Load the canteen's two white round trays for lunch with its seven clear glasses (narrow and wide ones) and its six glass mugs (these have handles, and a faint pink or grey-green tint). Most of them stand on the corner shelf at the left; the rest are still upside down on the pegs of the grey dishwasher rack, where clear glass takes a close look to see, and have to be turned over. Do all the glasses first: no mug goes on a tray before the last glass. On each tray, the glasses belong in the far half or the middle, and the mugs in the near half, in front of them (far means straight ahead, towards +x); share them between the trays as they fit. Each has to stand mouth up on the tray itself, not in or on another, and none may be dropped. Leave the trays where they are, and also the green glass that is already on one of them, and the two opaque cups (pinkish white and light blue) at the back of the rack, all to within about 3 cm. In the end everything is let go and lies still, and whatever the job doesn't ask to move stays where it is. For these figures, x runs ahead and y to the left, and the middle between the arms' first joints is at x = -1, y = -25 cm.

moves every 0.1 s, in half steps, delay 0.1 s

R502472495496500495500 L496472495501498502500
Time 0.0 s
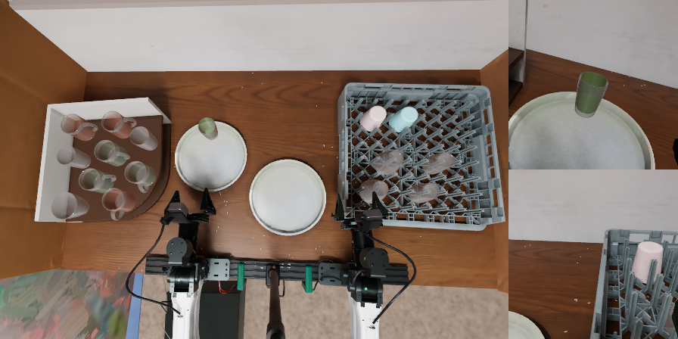C578 R559705276491506599600500509098 L438706279496508600596473506097

R504442488493500492500 L491442493499496503500
R510392477485498484500 L480398487494492507500
R519352471480498478500 L470360484493488509500
R536332462471504477500 L458338480488482513500
R547326455467510477500 L449328480484478515500
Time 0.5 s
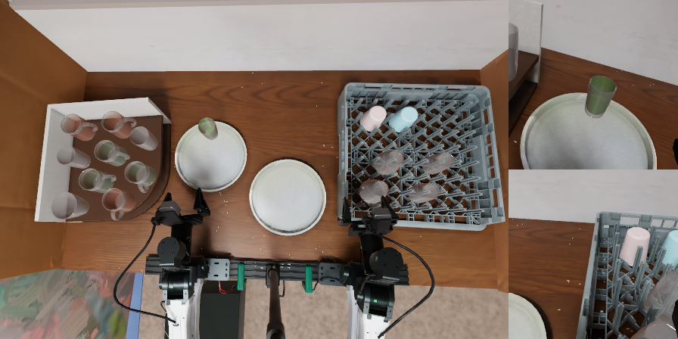C578 R563696272495527596600496506098 L434695277490518598596475515097

R563324447469520482500 L433326479483472516500
R569330442471526488500 L420328478481466516500
R570346438477536496500 L409340472480462515500
R566358439484538502500 L401346469477458513500
R555386448491534504500 L399364459478458509500
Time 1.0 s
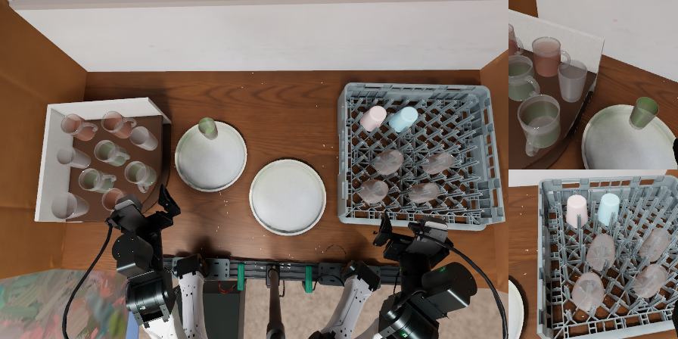C578 R579667256521557579597495478098 L417664272464537586589486543097

R547408462497528503500 L399378457480458508500
R530438479499514503500 L411406456481464506500
R523454488502508499500 L427426463483472505500
R512468497 L450450473486482503500
R503476503504496494500 L465464482491488504500
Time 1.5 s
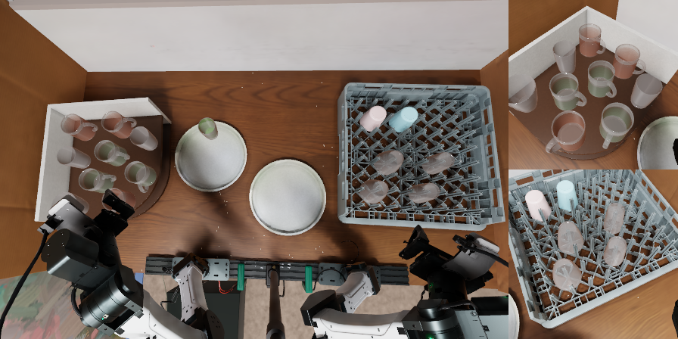C578 R588655247534565568590500456098 L396647263441551562571496570097

R499480507504494494500 L485476489498496505500
R498484505505496496500 L495480493500500506500
R500484506504496499500 L500482496502502506500
R500486506504496499500 L503482497502502506500
R500488504 L503482497502502506500
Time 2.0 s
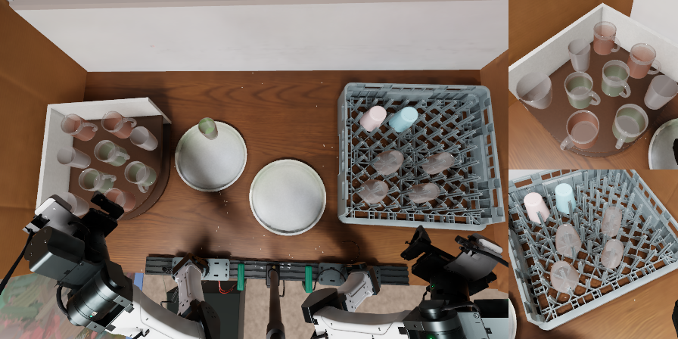C578 R588654247535564569590498456098 L392646261439554558568499573097

R500492504 L503482497502502506500
R500492504 L503486497
R499494503 L503492497
R499496503 L502496499
hold
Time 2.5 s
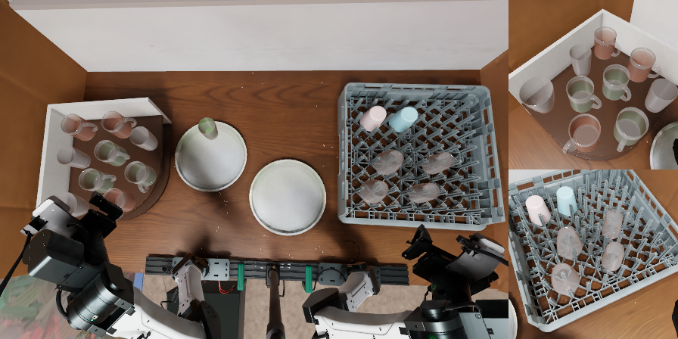C578 R588653247534563569590498457098 L393644261438552559568500573097

hold
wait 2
R509512505500500500493 L501512513500500500493
R516524513500500500493 L499522524499500498493
R532560530494504507486 L497550551496500495495
R541588537488510513489 L493574569491500493500
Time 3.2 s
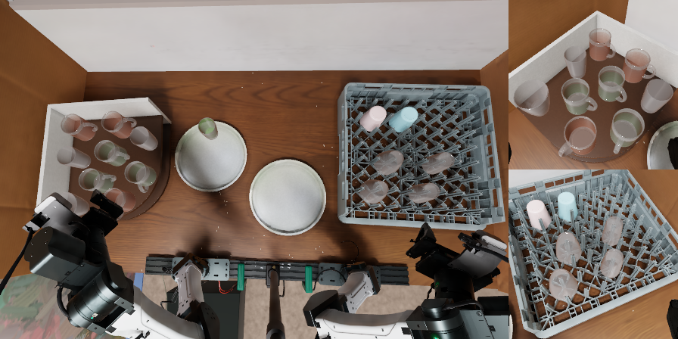C578 R590653250533561572592496461088 L394644264440551561571499571091

R561620544477524522495 L493596589482502488500
R579636546465534527500 L492608603474504483500
R589646550455540533500 L490618616465510477500
R597650554447542534500 L493620621462514476500
R597648554444542533500 L497616626462520476500
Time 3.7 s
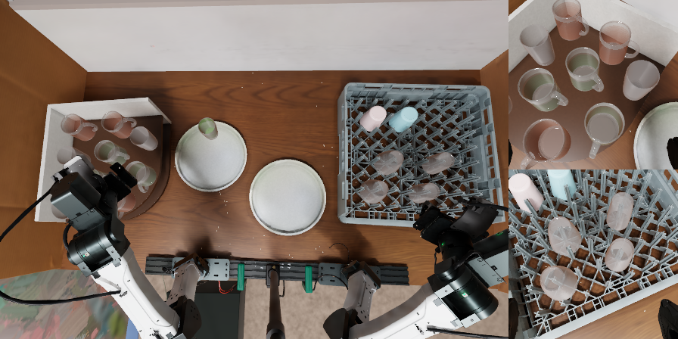C578 R602675264525576559590504457081 L394664285453567557578501563090

R593642553445540529500 L505598625467524477500
R585626550451536524500 L510586617472524479500
R582606553459532516500 L514588611473526481500
R567586542471526507500 L513580587479522485500
R551576531477520503500 L510572569484518487500
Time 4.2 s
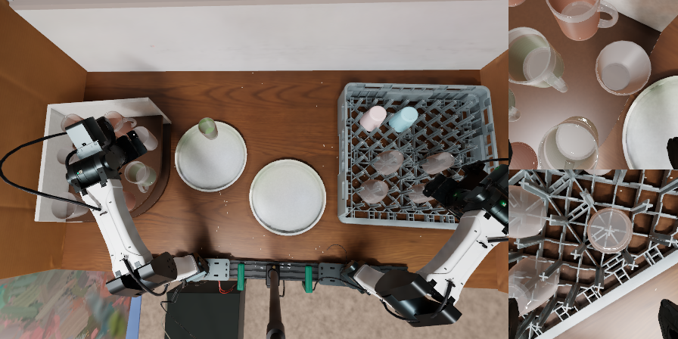C578 R618707277509597523579508439081 L392687309472586542585502552090

R532550515486516497500 L509552544492512490500
R523532510491510495500 L509536533496510495500
R515512505495508493500 L509518522499508498500
R511506500495504493500 L507510519
R508502499495504493500 L508508514
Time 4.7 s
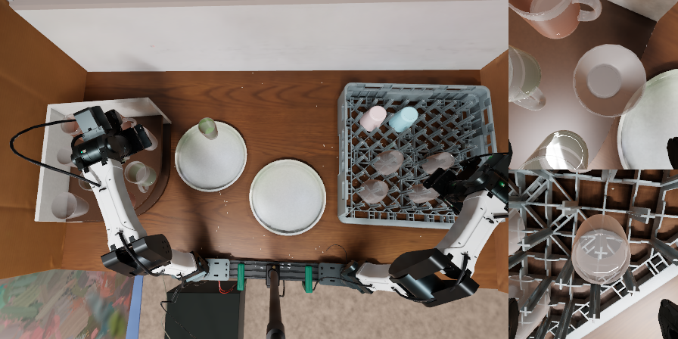C578 R623717281506599515575506434081 L393696314479590538588501547090

R509502501495502493500 L508506514
R509502501495502493500 L508506514
R509502501495502493500 L508506514
R509498501498502494500 L506506510
R506496500 L505504507
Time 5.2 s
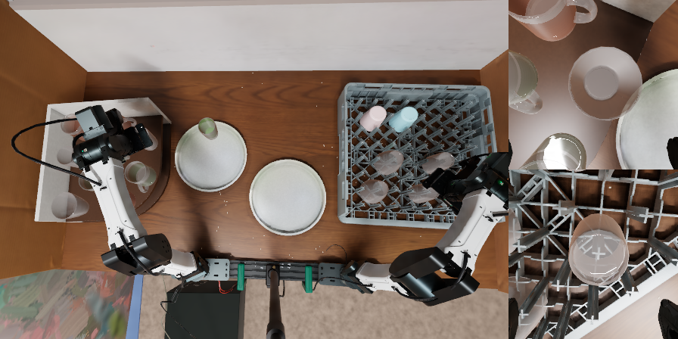C578 R623718280507599513574504433081 L393696315479590539589501546090

R504498500 L501502504
hold
hold
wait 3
L499514509
L498528516501502497500
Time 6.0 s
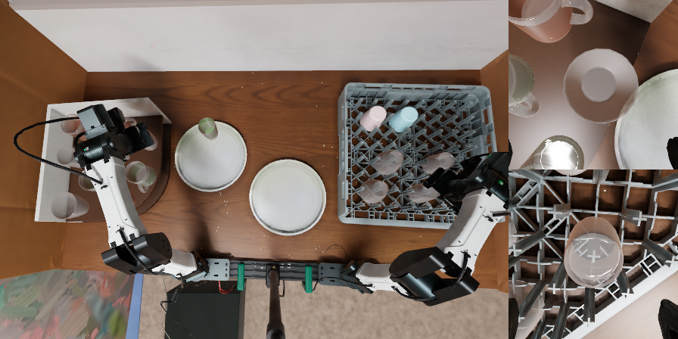C578 R624718280509599513574502433081 L393697317479590539589501545090

L495560526
L494590528496502491500
L497602520492502490500
L499594513490502491500
L500568504491500495500
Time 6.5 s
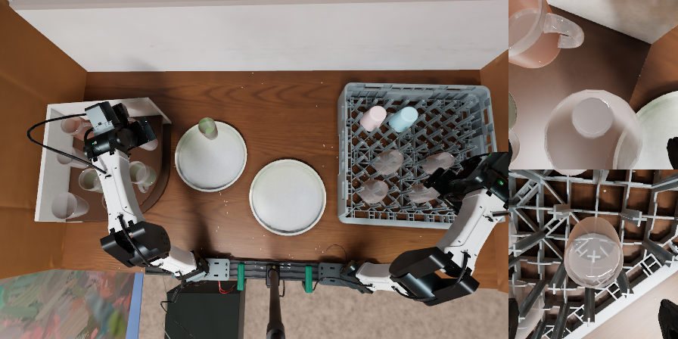C578 R624718280509599513574502433081 L391707325480588543590498544090

L500552500494500496500
L503538492494500496500
L504530488492500497500
L506524487492500497500
L506524487494500496500
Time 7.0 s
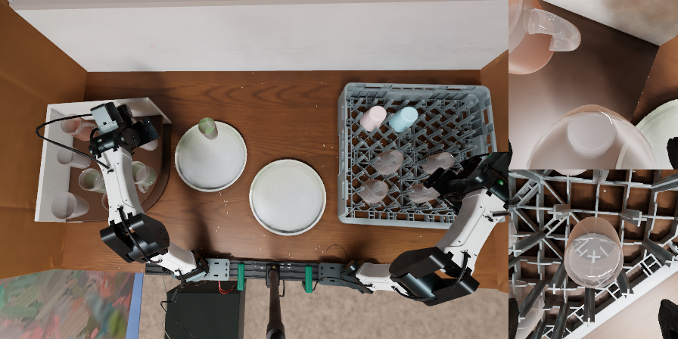C578 R624718280509599513574502433081 L391712327481588543590498544090

L504522488494500496500
L506522487494500496500
L504516490494500496500
L503512490
L500506494
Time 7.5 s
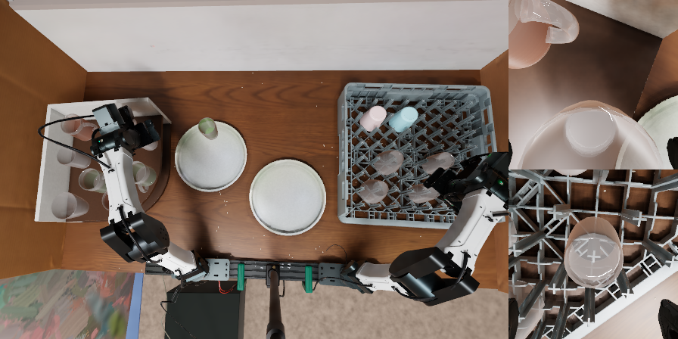C578 R624718280509599513574502433081 L391714326482589541590498544090

L500506494
L499504496
L499502496
hold
hold
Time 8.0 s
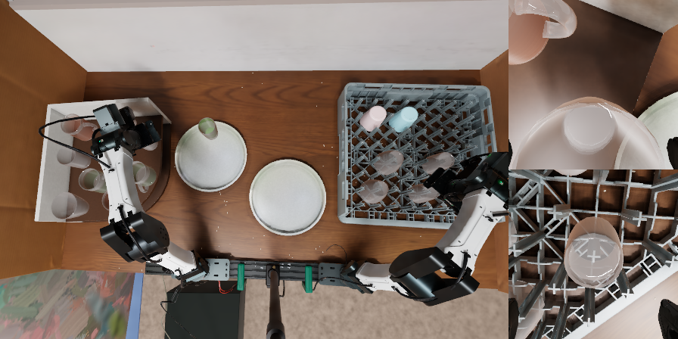C578 R624718280509599513574502433081 L392715325483590540590497544090

hold
L499490503503500503493
L498478505506500504493
L497480503505498502486
L497480503505498502486
L497480503505498502486
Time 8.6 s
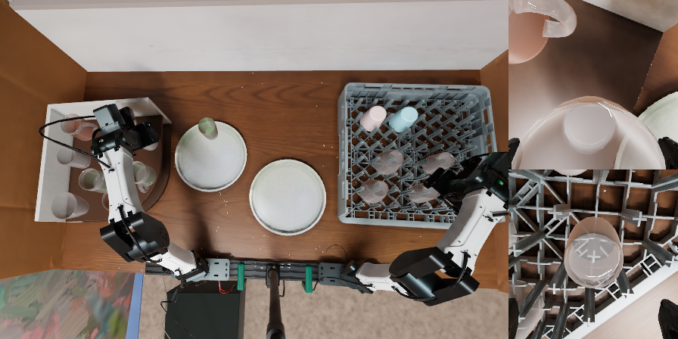C578 R624718280509599513574502433081 L392715325483590540590498544075

L495480504506498504486
L497480503505500502486
L497482503505500502486
L496456510508500503493
L494432517510500504493
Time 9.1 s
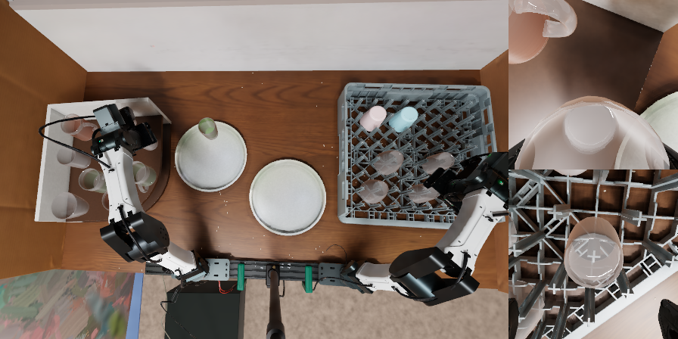C578 R624718280509599513574502433081 L392715325483590540590498544063

L495402519511500506493
L495388519513500506490
L528392515514510507490
L557400518516518509490
L606458518507546506490
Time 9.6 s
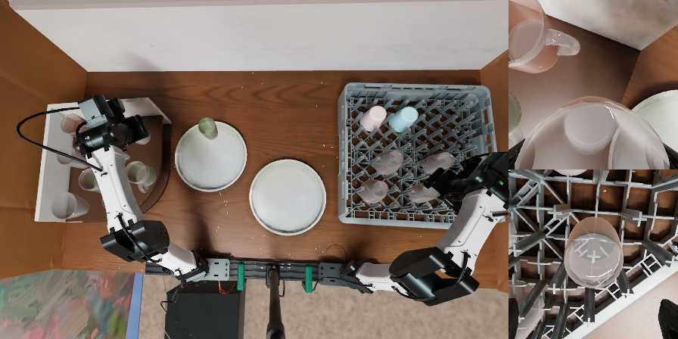C578 R624718280509599513574502433081 L393698326482588543591498542063

L639494520502568506490
L642526521498580505490
L633546524495582504490
L595556522497568503490
L566566519499556503490
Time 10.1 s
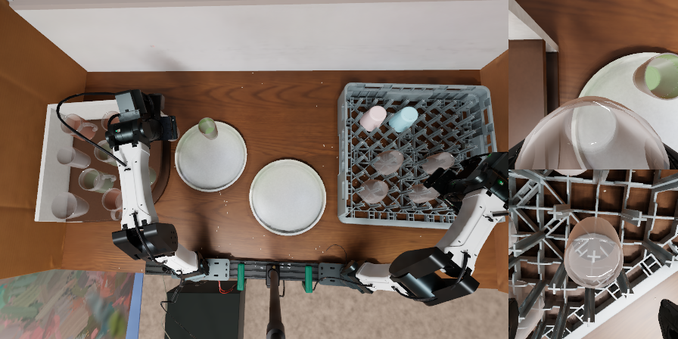C578 R624718280509599513574502433081 L420702329499590544600500502063

L537568511496540501490
L521562504496530501490
L515538505498520501490
L512520504500514500490
L511512506501508497490
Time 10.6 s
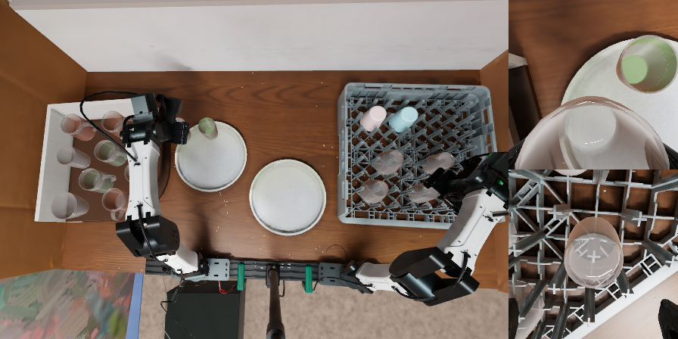C578 R624718280509599513574502433081 L425711330507590543598501482063

L510510504501506497490
L509510505
L509510505
L509508505
L507508501
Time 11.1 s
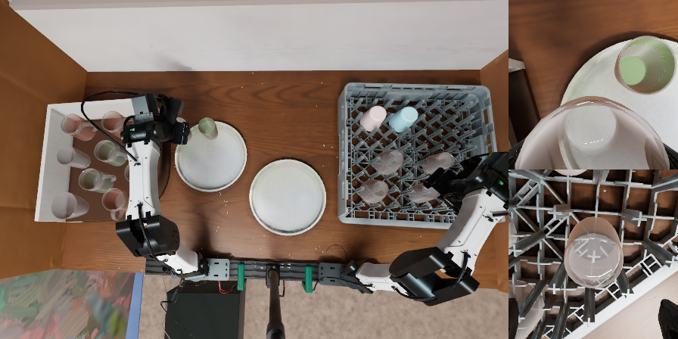C578 R624718280509599513574502433081 L426712330508590543598501480063

L505506502
L503504501
hold
hold
hold
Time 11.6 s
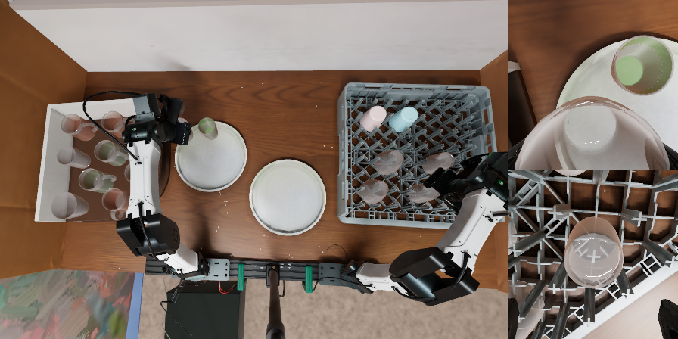C578 R624718280509599513574502433081 L427713330509590543598500479063

L500514500
L500532500498500501490
L501564497
L500588496
L500600496494498500490
L503600492492498501490
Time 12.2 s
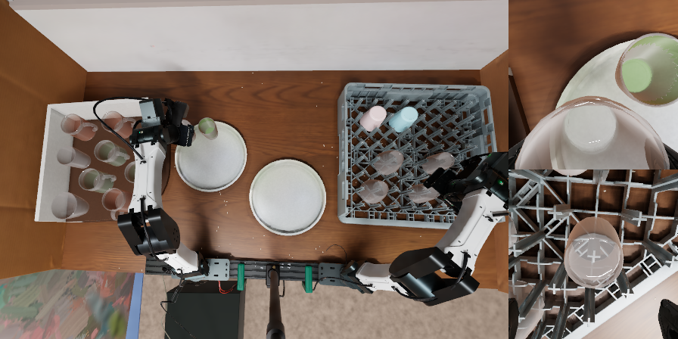C578 R624718280509599513574502433081 L427723331509589544598501478063

L503576497
L500556496
L497536497
L493528499
L494518496
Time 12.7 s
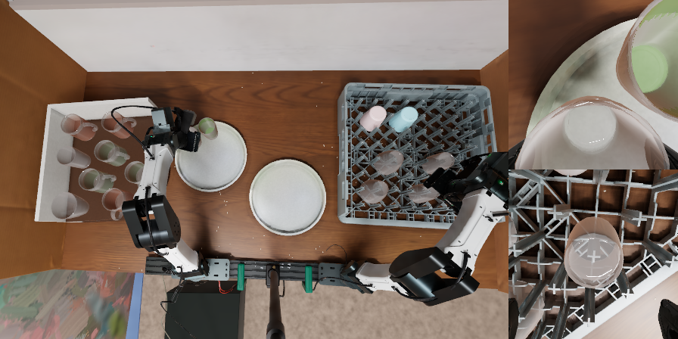C578 R624718280509599513574502433081 L428737331510590542597500477063

L494510496
L494504496
L493502499
L493502499
L493502499
L493502499
L493502499
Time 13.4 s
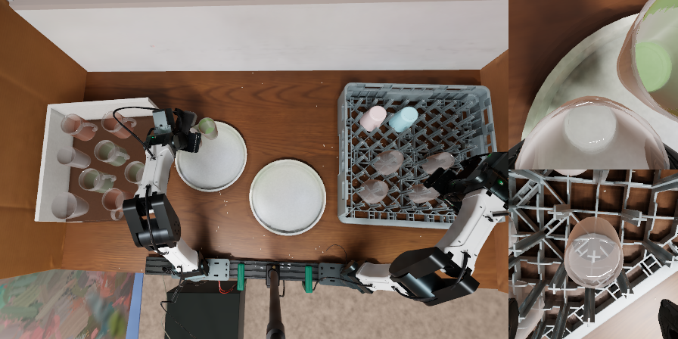C578 R624718280509599513574502433081 L428739331510590542597500477063

L495502498
L496502500
hold
hold
hold
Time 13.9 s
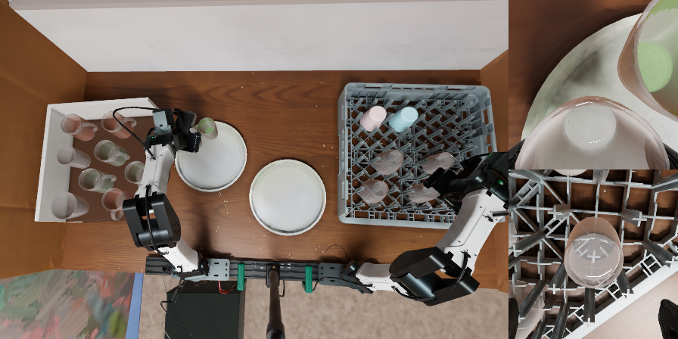C578 R624718280509599513574502433081 L428739331510590542598499478063

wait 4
L497500499500500500514
L497500499500500500514
L497444514510500503509
L498386527522502500500
L496344523522500500500
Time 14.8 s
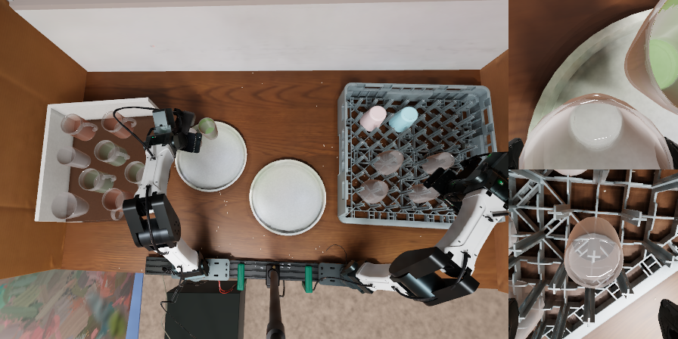C578 R624718280509599513574502433081 L427738331507591541598502479076

L495316515523500499500
L467314481522494500522
L437328450517488500522
L404374411510474498511
L388408392507466497500
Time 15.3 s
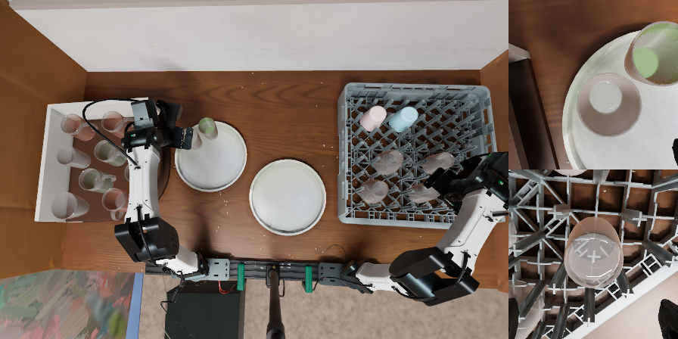C578 R624718280509599513574502433081 L421713326504590544599503485097

L385426380505456496500
L385440374503450497500
L380424384511442500500
L373408387516434502500
L374412385516430502500
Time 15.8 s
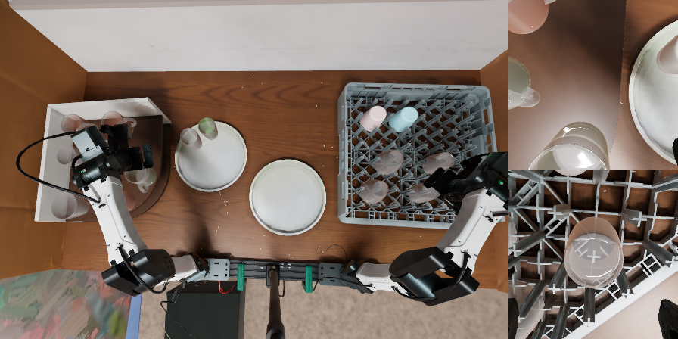C578 R624718280509599513574502433081 L393700304488589544598504520097

L373418383514428503500
L371442384508430499500
L367462388505430496500
L370470395505438496500
L375480399505444496500
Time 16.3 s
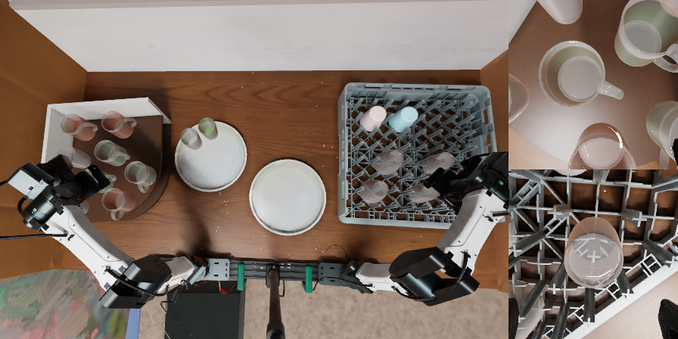C578 R624718280509599513574502433081 L362691280467588535576503564097

L400496417502458495500
L421508437503468497500
L456528466501480493500
L477536486501488493500
L490522496503492497500
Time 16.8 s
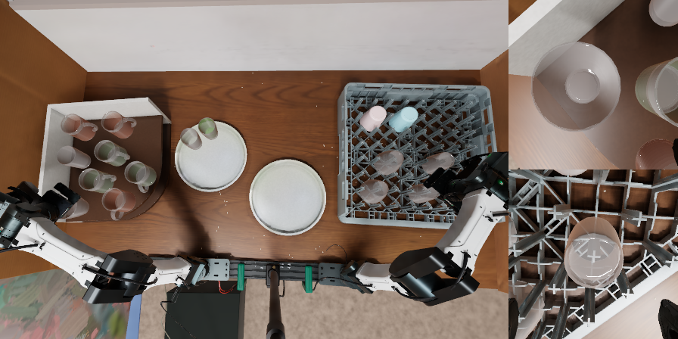C578 R624718280509599513574502433081 L342695266462590524558503582097

L500516496502496495500
L500508496503496497500
L501504497
L503504497
L503502497
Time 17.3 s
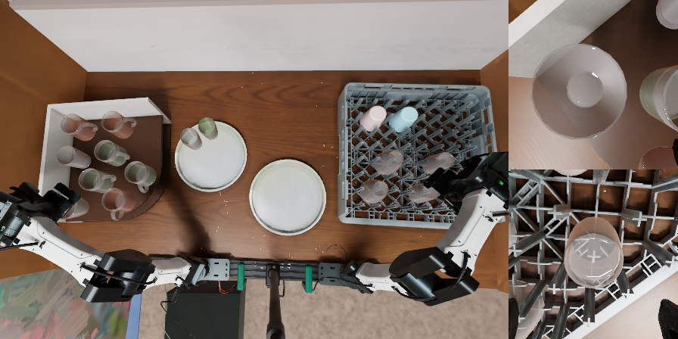C578 R624718280509599513574502433081 L342697266462590523556502583097

hold
hold
hold
hold
hold
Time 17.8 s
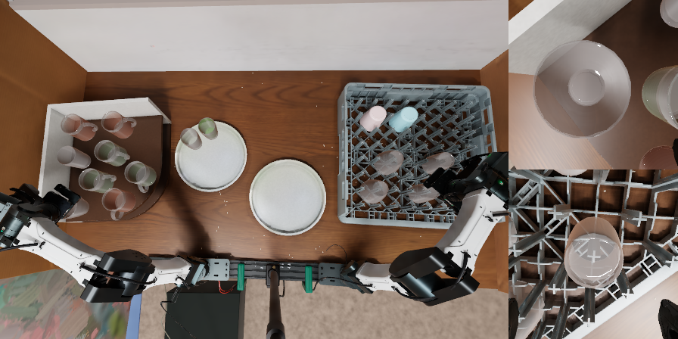C578 R624718280509599513574502433081 L341698265463590522555502584097

hold
L493510503
L482526503498500501500
L467554504496498501500
L459580506492498501500
L468590502490498497500
L478584500491498495500
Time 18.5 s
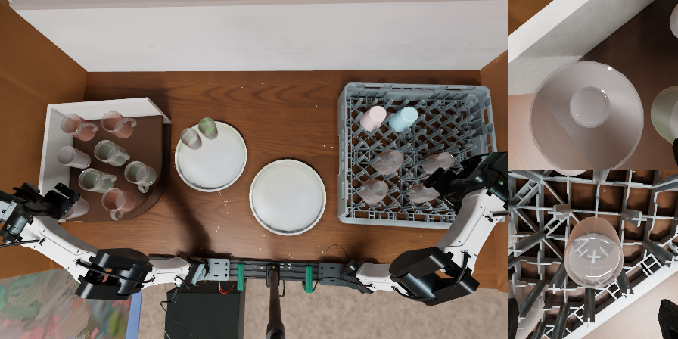C578 R624718280509599513574502433081 L336705267460589523555502584097

L486560497493498499500
L488544496494498500500
L493528494493498499500
L494518496495498498500
L494514496
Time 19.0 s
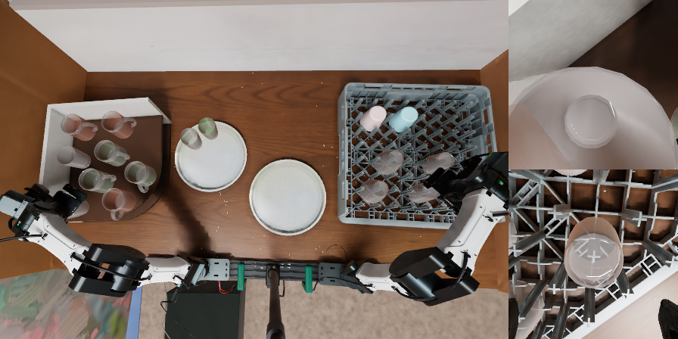C578 R624718280509599513574502433081 L334714267461589522554503584097

L496510495
L496510495
L496510495
L496508495
L497506497
L497502497
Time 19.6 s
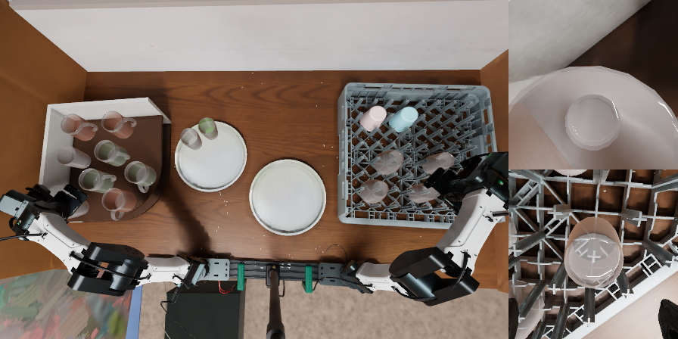C578 R624718280509599513574502433081 L334716267462590521554503584097

hold
hold
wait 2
L496488501501500504493
L493478505503500507493
L495478504502500506486
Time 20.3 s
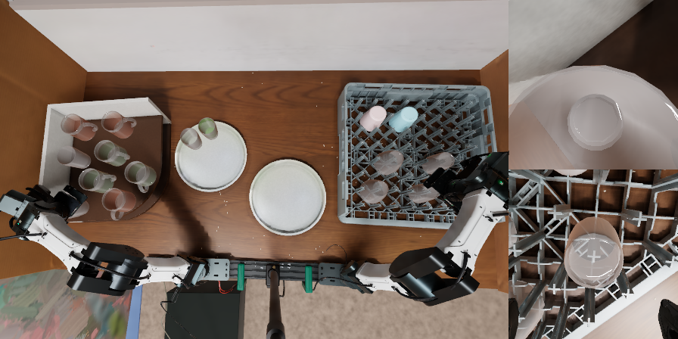C578 R624718280509599513574502433081 L334716267462590520554504584092

L497480503502500506486
L497480503502500506486
L497480503502500506486
L497480503502500506493
L497480503502500506493
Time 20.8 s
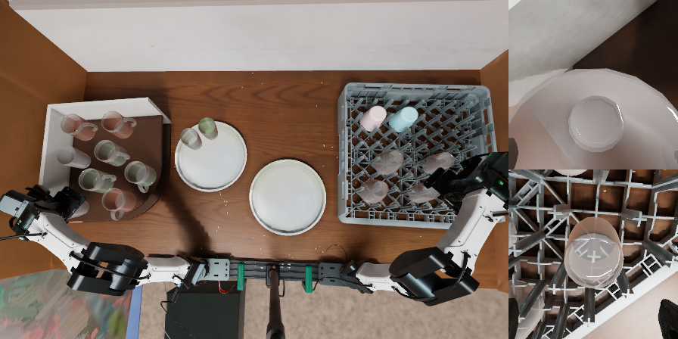C578 R624718280509599513574502433081 L333716267461590520553504584083

L491456506503500507493
L486430508504502509490
L487390510504502509490
L488368509506502509490
L511370517505502507490
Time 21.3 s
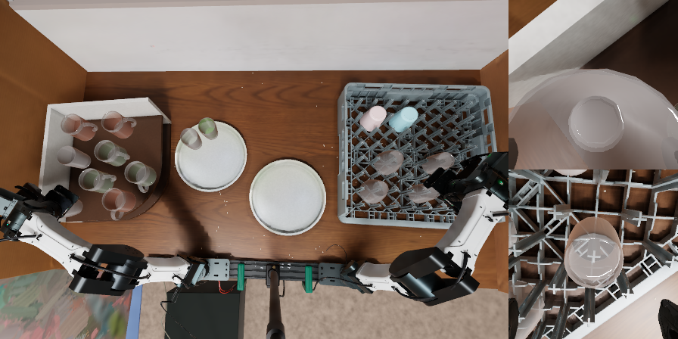C578 R624718280509599513574502433081 L333705267460590520553505585083

L530384527505504507490
L584408544503508503490
L630424562503512503490
L662440575505518502490
L670444574509518505490
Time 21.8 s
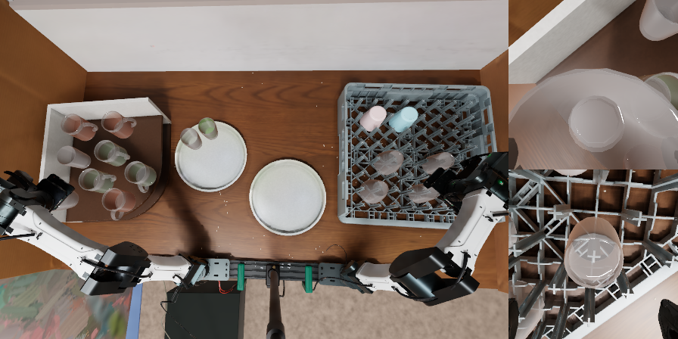C578 R624718280509599513574502433081 L346687273461590522557505582083

L664466570507520501490
L659492568503520497490
L654508567500524496490
L656512567501526497490
L653512566504528499490
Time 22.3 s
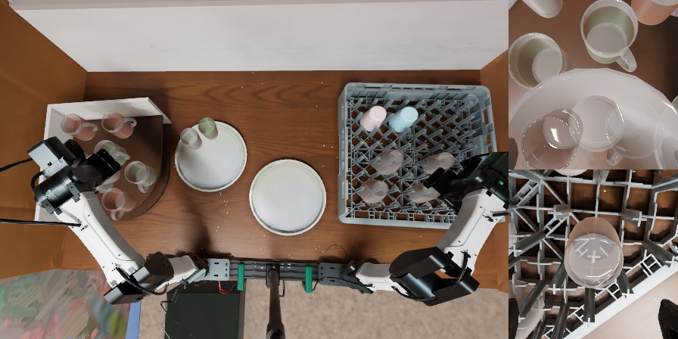C578 R624718280509599513574502433081 L381683291467589531573503569083

L650510567506528500490
L646532573501528497490
L645552577494528496490
L646544584497528497490
L644536591502528499490
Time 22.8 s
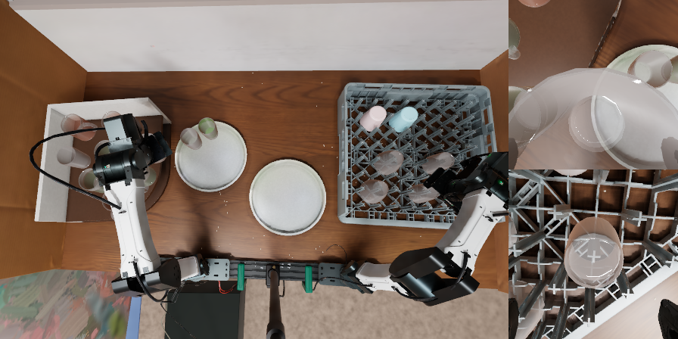C578 R624718280509599513574502433081 L414689308477589539588501548083

L645532588506528500490
L645526586508528499490
L637532579506524500490
L631542574504522499490
L604566551498516501490
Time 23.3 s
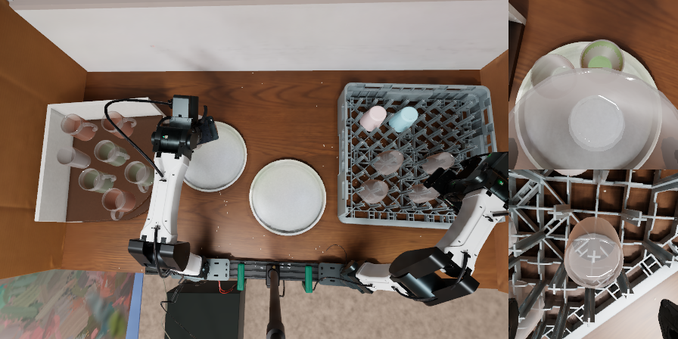C578 R624718280509599513574502433081 L445699326488589543596500528083

L579582531494512502490
L543570511494508502490
L521562498493504505490
L509540494495502504490
L507522495
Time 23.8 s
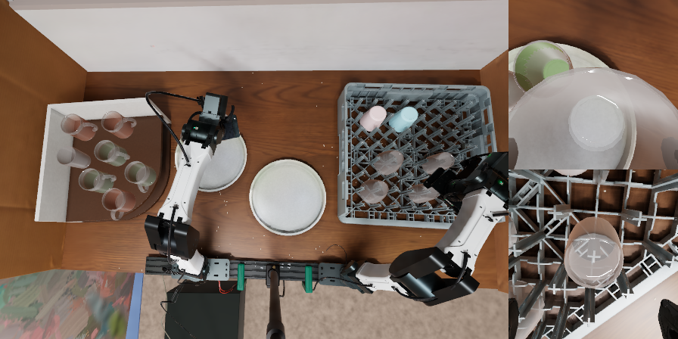C578 R624718280509599513574502433081 L458711331491590543598500521083

L509516494
L509512496
L509512494
L509512494
L507510497
